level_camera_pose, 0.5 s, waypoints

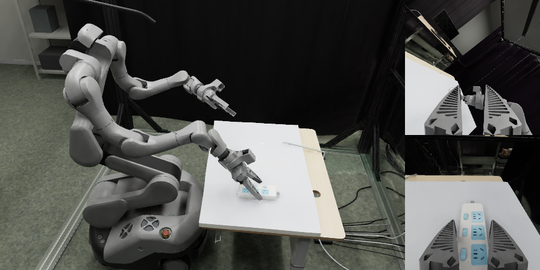R 254 1044 1099, 67 74 -9, -12 -1 -99, 98. L 132 818 1416, 56 -1 -83, -51 -79 -34, 68. Base. Camera 1075, 0 56 83, 100 0 0
R563761525567574491488499401098 L533705604556499417449421466068 B500500500

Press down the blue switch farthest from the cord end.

R563760526566574492488500401100 L533705604555499417448421467070
